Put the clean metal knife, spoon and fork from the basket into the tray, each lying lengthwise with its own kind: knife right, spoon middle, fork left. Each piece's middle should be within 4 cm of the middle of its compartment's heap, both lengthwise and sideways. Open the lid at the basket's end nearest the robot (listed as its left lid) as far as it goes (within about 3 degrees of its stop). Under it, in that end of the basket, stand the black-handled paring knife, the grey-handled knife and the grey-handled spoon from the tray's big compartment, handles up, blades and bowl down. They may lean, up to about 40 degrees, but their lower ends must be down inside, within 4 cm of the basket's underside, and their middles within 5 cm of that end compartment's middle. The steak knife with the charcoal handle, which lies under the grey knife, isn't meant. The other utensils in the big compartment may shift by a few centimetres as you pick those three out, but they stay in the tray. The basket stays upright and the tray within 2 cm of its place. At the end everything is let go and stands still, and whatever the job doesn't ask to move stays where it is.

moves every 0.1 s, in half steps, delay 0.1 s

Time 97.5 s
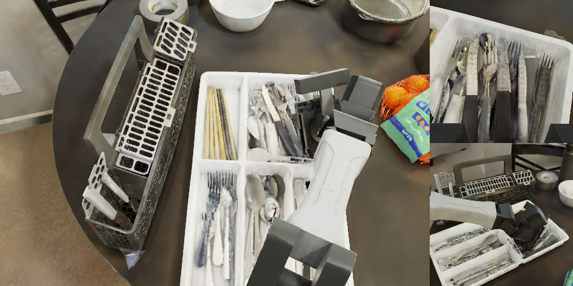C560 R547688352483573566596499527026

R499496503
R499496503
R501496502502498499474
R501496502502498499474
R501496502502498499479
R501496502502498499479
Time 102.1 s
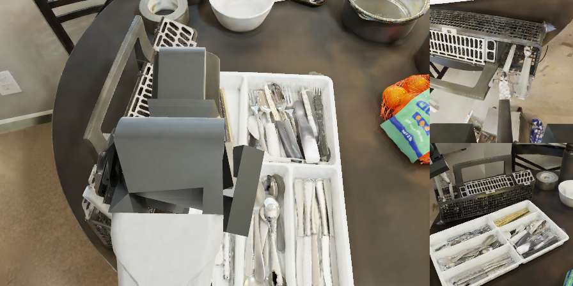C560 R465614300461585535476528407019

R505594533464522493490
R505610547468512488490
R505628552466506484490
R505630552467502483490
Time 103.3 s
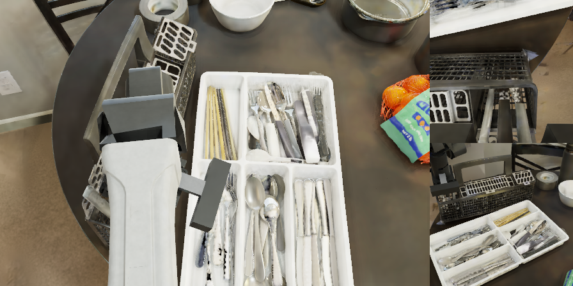C560 R459646308477597508474502403019

R501518523500498481490
R509512525501502487490
R514514522501504490490
R512514521500504493490
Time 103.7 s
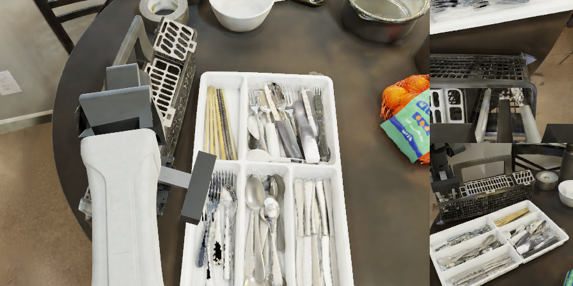C560 R457648308483598506478502402019

R510516519498504494490
R510516519498504494490
R508514516499504496490
R507508510
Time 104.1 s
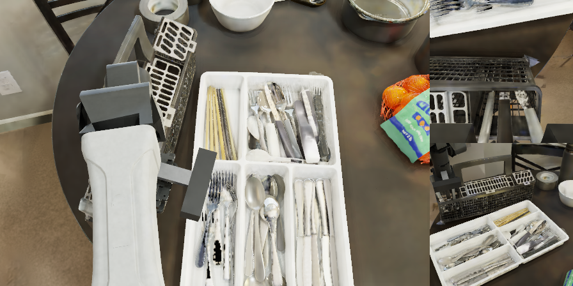C560 R457649309485599506478502403019

R504500507
R503498505
R501500504
hold
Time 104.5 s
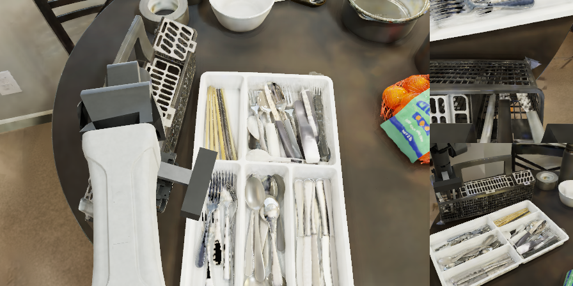C560 R458650310486599506477502403019

hold
hold
hold
hold
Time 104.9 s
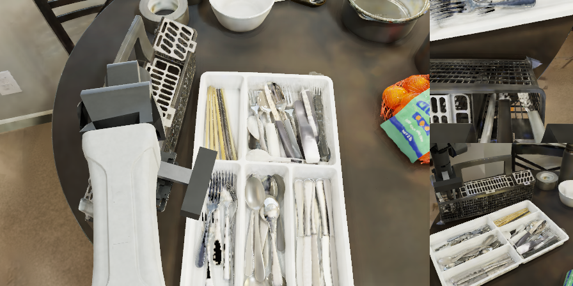C560 R458650310486599507477503403019

R500500500498500501514
R499500498498500501509
R499500498498500501508
hold
hold
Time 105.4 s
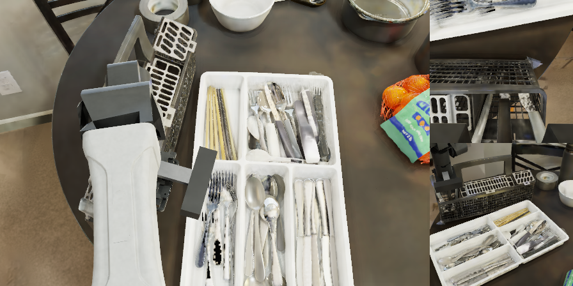C560 R458650310486599506477503403025

hold
hold
hold
R511496498501500502500
R522492497502500506500
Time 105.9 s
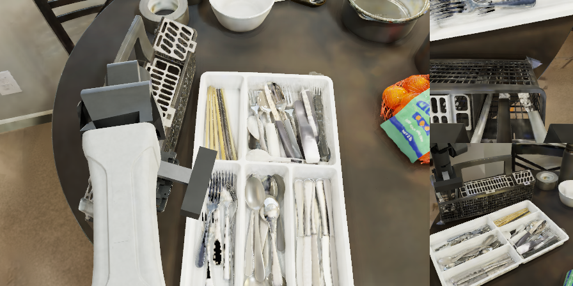C560 R458650310486599506477503403026

R543480493503500515500
R559470485505498523500
R572456474510494537512
R577440464512490547512
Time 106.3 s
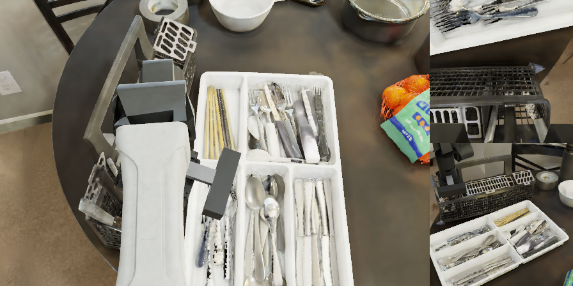C560 R467649311480598507473501404029

R562434464519488550514
R546436465520486549508
R518446469520486537509
R501456473517486529500
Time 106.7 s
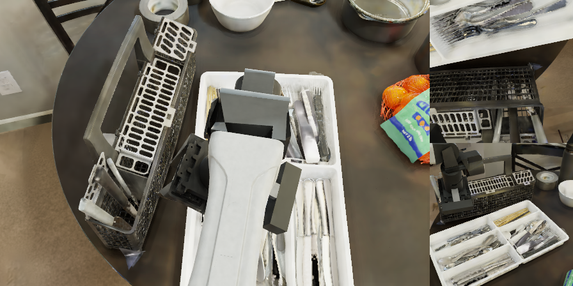C560 R481642309459590512471500404048

R490468478513488520500
R488476479510492512500
R490482481507494507500
R492484481505496504500
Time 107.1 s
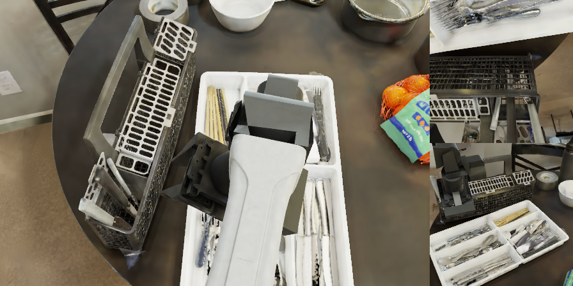C560 R482639308450586515475502403049

R493484483504496502500
R496486483
R496488486
R498492489
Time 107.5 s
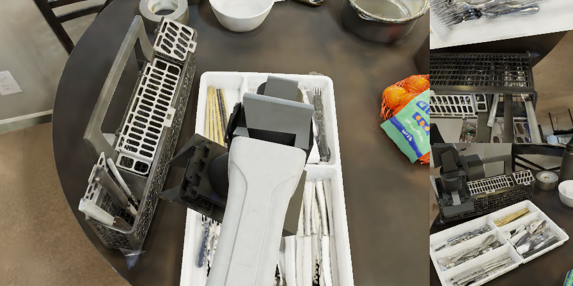C560 R481637307449585515476503403049

R499498496
hold
hold
hold
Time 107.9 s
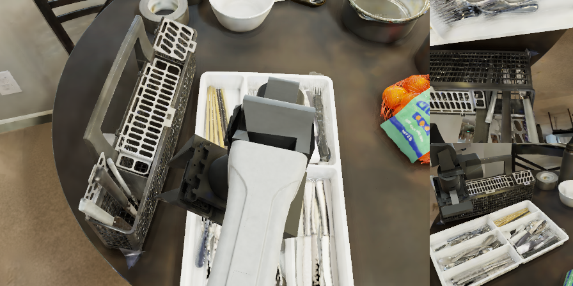C560 R481636306449585516477504403049

hold
hold
hold
hold
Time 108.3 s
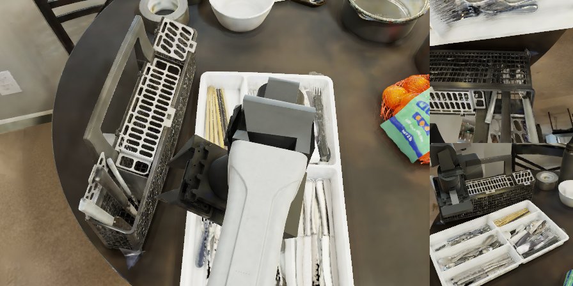C560 R481636306449585516477504403049

hold
hold
hold
hold
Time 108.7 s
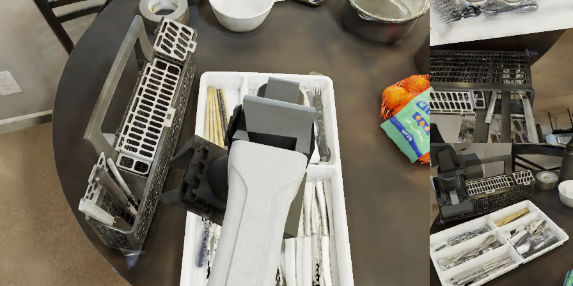C560 R481636306449585515477504403049

hold
hold
hold
hold
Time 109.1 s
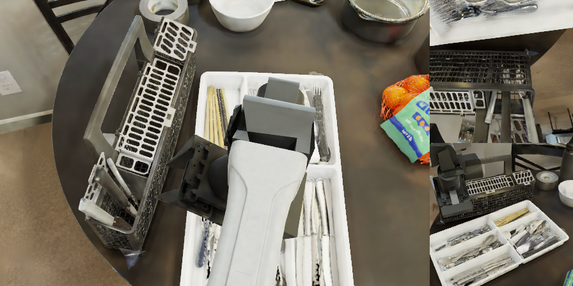C560 R481636306449585515477504403049

done
